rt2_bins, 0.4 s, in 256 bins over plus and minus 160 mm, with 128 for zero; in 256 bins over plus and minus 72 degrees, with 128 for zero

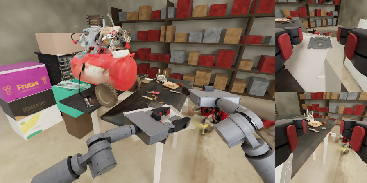R 881 -357 137, 98 -6 -19, -6 -100 0, 106. L 720 -213 43, 59 -79 -19, -81 -59 -4, 106. Base. Camera 124 0 458, 91 0 -41, 0 -100 0

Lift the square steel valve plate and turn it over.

0 128 128 128 128 128 128 0 128 128 125 128 128 128 0 128 128 128
